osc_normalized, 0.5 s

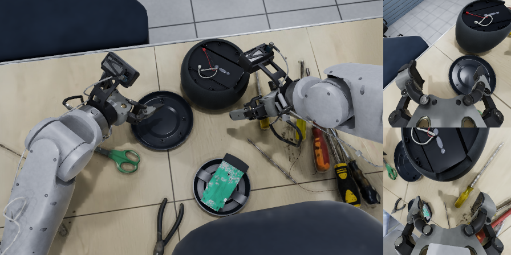R 471 -129 74, 35 44 -83, 45 -85 -27, 119. L 540 114 90, 65 -58 -49, -71 -70 -12, 121. Camera 176 47 856, 31 -4 -95, -14 -99 0

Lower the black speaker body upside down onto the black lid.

[0.225, -0.058, 0.056, 0.140, -0.342, 0.432, -1.00, 0.077, -0.295, -0.039, -0.099, -0.017, -0.355, -1.00]
